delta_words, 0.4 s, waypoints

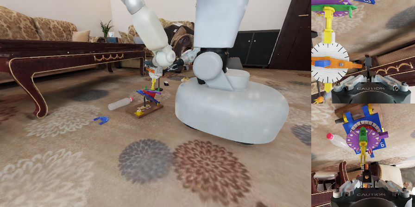R 71 193 1077, -80 36 -48, 46 -14 -88, 19. L -76 137 979, -45 28 85, -89 -24 -39, 5. Camera 474, 0 41 91, 100 0 0

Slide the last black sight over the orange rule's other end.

R tipaway 0 close 19 L left 2 up 10 away 27 tipaway 3 cw 1 tipleft 8 close 5
